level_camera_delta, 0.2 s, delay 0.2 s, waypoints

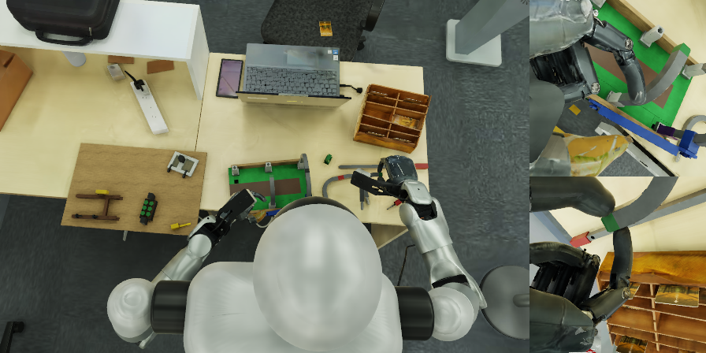R 353 1210 426, -19 96 21, 0 -22 98, 12, tips 29 114 123, 18 133 131, 2 107 74, -19 110 78, -39 109 74. L -3 1147 307, 94 34 -8, 6 -40 -91, 31, tips 55 -111 115, 59 -149 129, 28 -105 67, 7 -114 72, -12 -119 68. Camera 1323, 0 94 33, 100 0 0

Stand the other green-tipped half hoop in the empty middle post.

R400440480518465485488t500500500 L495475480494496486499t500499500i500501500
